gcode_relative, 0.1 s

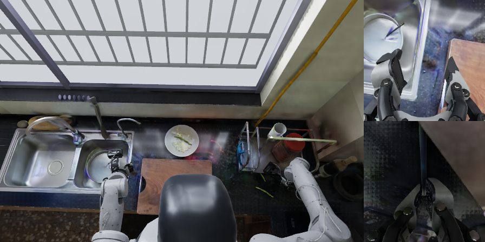R 336 -536 203, -6 -9 -99, 77 -64 1, 4. L 385 329 340, 64 10 -76, 15 -99 0, 59. Camera 70 14 1516, 44 2 -90, 3 -100 -1

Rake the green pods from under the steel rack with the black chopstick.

T1 G91 G1 X0.0 Y3.0 Z-0.2 A-0.5 B0.3 C-1.1 S0.6
T2 G91 G1 X0.0 Y0.0 Z0.0 A0.0 B0.0 C0.0 S59.9
